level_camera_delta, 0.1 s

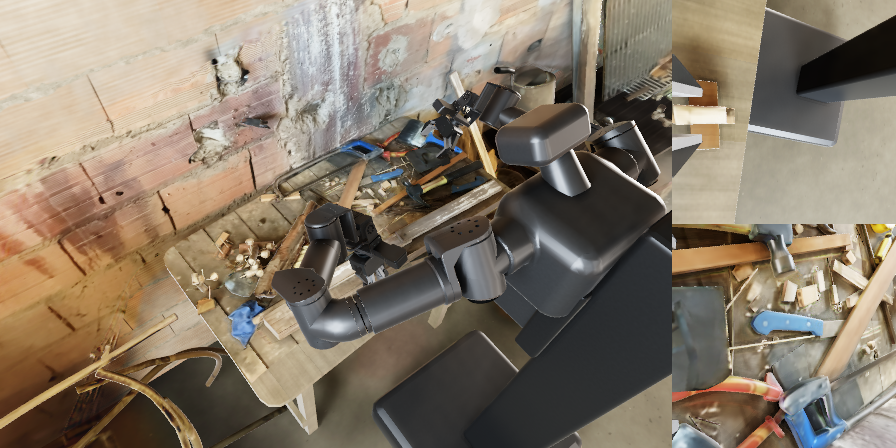R 311 1108 1150, -61 76 -21, -36 -3 93, 107. L 113 1087 613, 31 91 -29, -68 0 -73, 29. Camera 1175, 0 80 60, 100 0 0

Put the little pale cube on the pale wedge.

R500500500500500500500 L498486500500500500494
